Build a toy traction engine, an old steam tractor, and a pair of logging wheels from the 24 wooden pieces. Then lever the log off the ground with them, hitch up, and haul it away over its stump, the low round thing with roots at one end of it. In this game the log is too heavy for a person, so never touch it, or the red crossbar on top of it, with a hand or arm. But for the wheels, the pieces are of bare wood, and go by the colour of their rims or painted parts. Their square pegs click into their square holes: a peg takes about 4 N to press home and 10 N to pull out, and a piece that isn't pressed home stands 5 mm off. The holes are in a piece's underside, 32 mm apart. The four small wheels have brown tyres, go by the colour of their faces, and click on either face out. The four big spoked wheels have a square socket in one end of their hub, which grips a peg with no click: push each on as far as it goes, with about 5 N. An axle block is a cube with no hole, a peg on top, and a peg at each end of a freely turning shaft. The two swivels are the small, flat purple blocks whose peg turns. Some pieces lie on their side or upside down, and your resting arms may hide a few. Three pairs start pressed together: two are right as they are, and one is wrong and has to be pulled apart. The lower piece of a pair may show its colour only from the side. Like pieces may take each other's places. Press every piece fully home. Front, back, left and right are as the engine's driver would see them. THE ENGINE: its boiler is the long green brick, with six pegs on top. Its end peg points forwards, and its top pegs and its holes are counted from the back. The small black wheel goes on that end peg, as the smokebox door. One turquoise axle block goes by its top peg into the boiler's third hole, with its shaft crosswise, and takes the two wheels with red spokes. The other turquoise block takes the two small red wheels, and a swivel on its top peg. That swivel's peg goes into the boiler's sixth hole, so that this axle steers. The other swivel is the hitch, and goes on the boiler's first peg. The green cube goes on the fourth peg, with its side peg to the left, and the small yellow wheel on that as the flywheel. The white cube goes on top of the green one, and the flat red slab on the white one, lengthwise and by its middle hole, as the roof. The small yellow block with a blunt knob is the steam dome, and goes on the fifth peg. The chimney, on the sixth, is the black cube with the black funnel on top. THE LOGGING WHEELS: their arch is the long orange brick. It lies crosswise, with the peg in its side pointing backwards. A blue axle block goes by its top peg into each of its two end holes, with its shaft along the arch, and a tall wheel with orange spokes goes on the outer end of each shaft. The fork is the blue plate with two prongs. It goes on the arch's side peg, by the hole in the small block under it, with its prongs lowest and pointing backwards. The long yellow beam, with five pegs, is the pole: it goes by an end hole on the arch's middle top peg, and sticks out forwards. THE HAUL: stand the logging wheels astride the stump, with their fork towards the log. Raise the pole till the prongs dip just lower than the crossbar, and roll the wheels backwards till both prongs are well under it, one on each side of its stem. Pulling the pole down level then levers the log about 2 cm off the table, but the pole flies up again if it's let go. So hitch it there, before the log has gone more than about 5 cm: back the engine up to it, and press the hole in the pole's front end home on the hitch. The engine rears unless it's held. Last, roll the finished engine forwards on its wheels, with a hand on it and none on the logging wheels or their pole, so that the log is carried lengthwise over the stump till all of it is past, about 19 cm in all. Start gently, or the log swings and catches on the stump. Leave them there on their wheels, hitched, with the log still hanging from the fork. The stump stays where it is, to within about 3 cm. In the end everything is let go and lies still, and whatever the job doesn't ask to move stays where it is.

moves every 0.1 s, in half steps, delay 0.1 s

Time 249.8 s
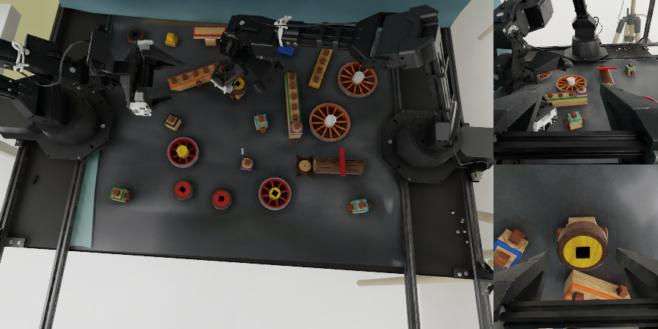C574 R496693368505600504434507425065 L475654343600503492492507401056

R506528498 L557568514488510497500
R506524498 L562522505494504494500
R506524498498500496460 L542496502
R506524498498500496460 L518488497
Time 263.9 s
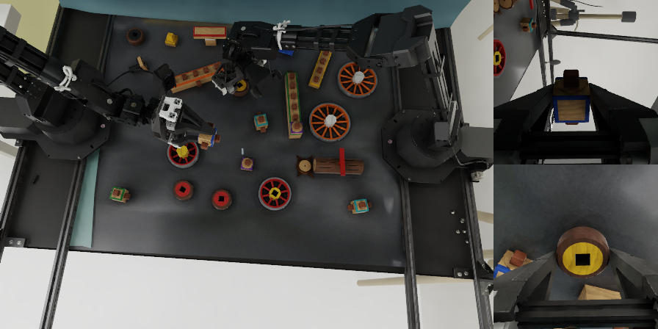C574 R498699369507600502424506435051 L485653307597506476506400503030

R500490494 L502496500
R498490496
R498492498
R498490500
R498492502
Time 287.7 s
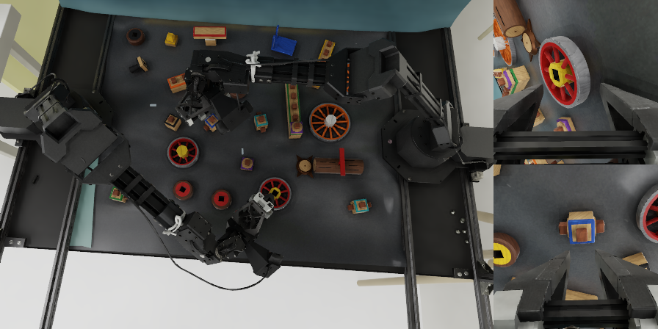C574 R479686342506600503424507435024 L513695288552565555453576454056

hold
hold
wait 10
L506500504
L514502509
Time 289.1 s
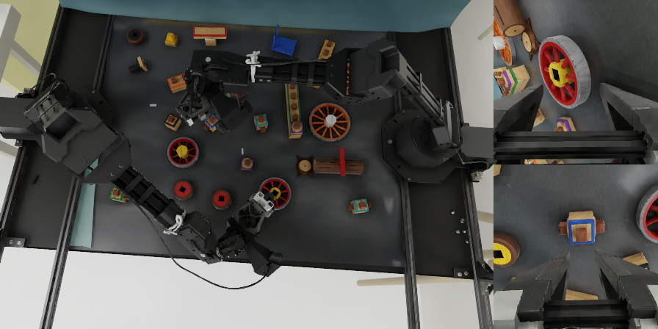C574 R479686342506600503424507435024 L513696289552566555453576454056

L519502517
L521502525
L517496519
L511492512
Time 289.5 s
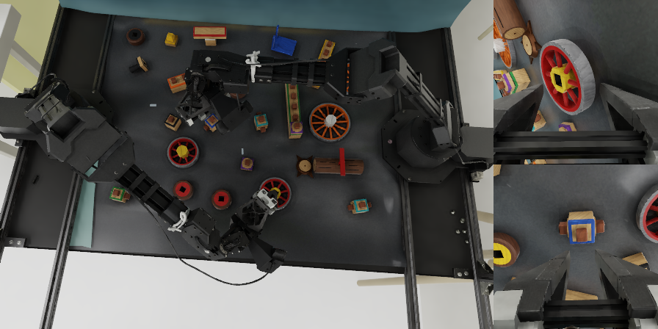C574 R479686342506600503424507435024 L515697291552566555453575454056

L508480506
L510468504498500496500
L512460505498498494500
L512456509498498494500
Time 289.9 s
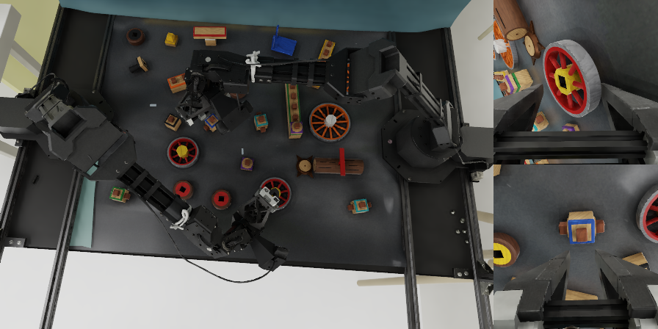C574 R479686342506600503424507435024 L516696292552566555452575455056

L514448509498498494500
L514446509496498494500
L510460510498498496500
L506474508
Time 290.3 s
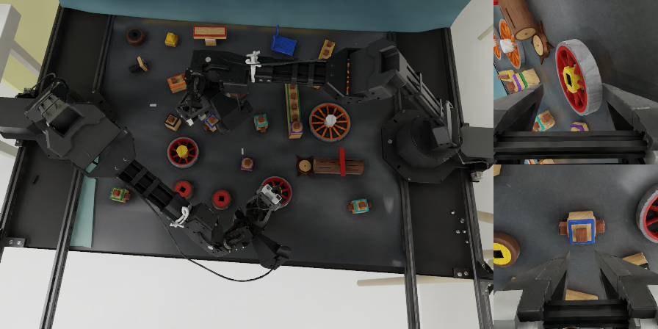C574 R479686342506600503424507435024 L517693293552565555452576456056

L504478506
L504478504
L502478504498498496460
L502478504498498498460
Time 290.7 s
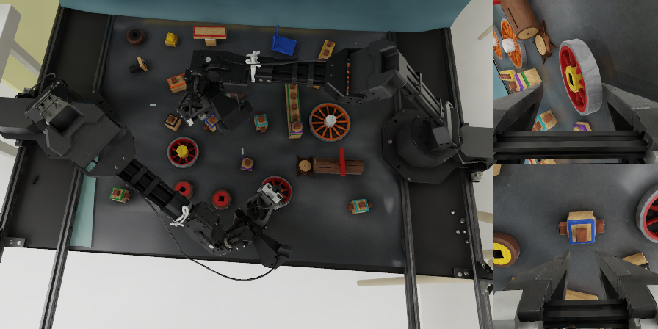C574 R479686342506600503424507435024 L517693293552565555452576456043

L504478504498498496460
L504478504498498496477
L504482504498498496489
L502486502498498498489
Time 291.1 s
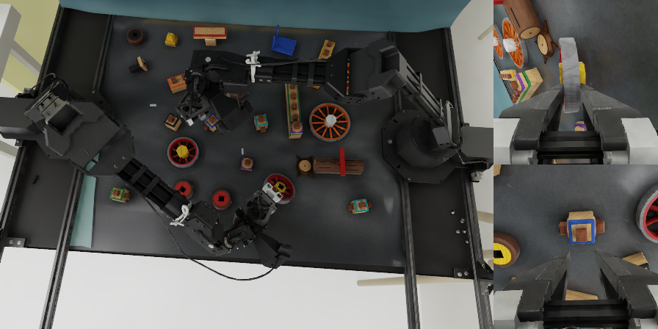C574 R479686342506600503424507435024 L518691293552565555453576455013

L500492500500498498489
hold
hold
L502476498
